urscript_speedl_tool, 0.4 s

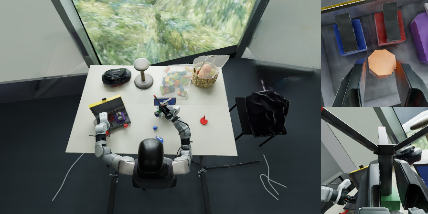R -2 968 525, -71 -27 66, 48 50 72, 16. L -391 1157 494, -8 82 56, 99 0 15, 29. Camera 1193, 0 88 47, 100 0 0

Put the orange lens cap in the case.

speedl(in_tool([0.000, 0.000, 0.000, 0.00, 0.00, 0.00]), a=5) # right
rq_move(255) # right
speedl(in_tool([-0.010, 0.000, 0.016, 0.00, 0.00, 0.00]), a=5) # left
rq_move(255) # left
